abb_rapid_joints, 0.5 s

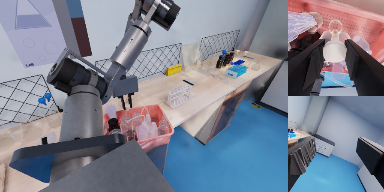R joints 122 13 22 -114 98 140 20, 219 -512 741, 99 6 12, 0 -89 46, 72. L joints -46 57 -40 113 -49 51 1, 320 596 174, -4 -20 -98, 99 -14 -1, 30. Base. Head 55 35. Camera 56 46 665, 47 67 -57, 82 -57 0
T_ROB_R: MoveAbsJ [122.2,12.5,21.7,-113.8,98.3,139.6,20.1], vmax, fine, tool0;
T_ROB_R: g_MoveTo 71.9;
T_ROB_L: MoveAbsJ [-46.2,56.7,-40.1,112.7,-49.1,51.2,0.9], vmax, fine, tool0;
T_ROB_L: g_MoveTo 29.7;
Set_base [0.0,0.0,0.0];
Set_head [55.0,34.9];

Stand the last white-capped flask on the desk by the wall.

T_ROB_L: MoveAbsJ [-47.4,59.9,-35.1,112.0,-48.6,57.0,0.9], vmax, fine, tool0;
T_ROB_L: g_MoveTo 25.1;
Set_base [-0.3,0.0,0.0];
Set_head [54.9,35.0];
